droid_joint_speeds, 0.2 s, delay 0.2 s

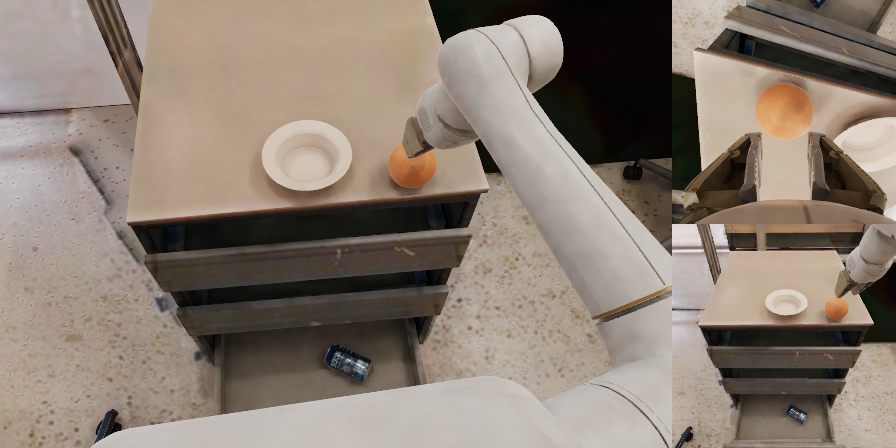R joints -4 24 23 53 -11 80 -177, 656 -225 122, 35 9 -93, -24 97 0, 40. Camera 135 -2 760, 53 -8 -84, -15 -99 0

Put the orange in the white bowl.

[0.00, 0.03, 0.03, 0.12, -0.07, -0.14, 0.03, 0.45]
